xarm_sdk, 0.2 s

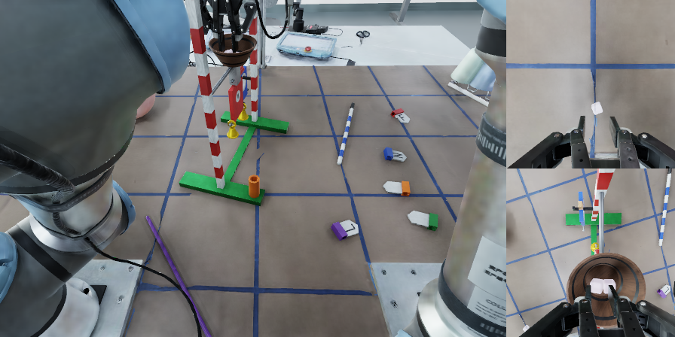R 468 62 329, 0 0 -100, -28 -96 0, 28. L 227 475 73, 0 0 -100, 0 -100 0, 38. Camera -133 -7 579, 68 2 -73, 2 -100 -2
right.set_servo_cartesian([467.7, 61.7, 328.9, 179.8, 0.1, -16.4])
right.set_gripper_position(268)
left.set_servo_cartesian([227.4, 474.5, 73.0, 180.0, 0.1, 0.0])
left.set_gripper_position(367)

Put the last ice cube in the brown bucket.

right.set_servo_cartesian([468.4, 61.1, 338.5, 179.8, 0.1, -16.4])
right.set_gripper_position(274)
left.set_servo_cartesian([227.3, 474.1, 69.3, 180.0, 0.1, 3.7])
left.set_gripper_position(364)
